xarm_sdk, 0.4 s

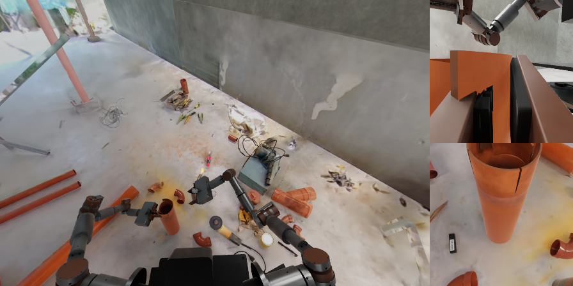R 442 76 480, -13 78 -61, 99 17 1, 72. L 374 279 391, -21 -93 31, -97 23 2, 7. Camera -47 -55 1486, 69 -2 -73, -4 -100 0
right.set_servo_cartesian([441.6, 75.9, 479.7, 179.4, -52.2, 100.4])
right.set_gripper_position(850)
left.set_servo_cartesian([374.3, 278.8, 391.2, 4.6, -71.9, 72.2])
left.set_gripper_position(78)

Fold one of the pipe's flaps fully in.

right.set_servo_cartesian([439.4, 76.2, 477.6, 179.6, -52.2, 100.2])
left.set_servo_cartesian([369.5, 230.4, 382.0, -3.8, -70.9, 68.8])
left.set_gripper_position(0)
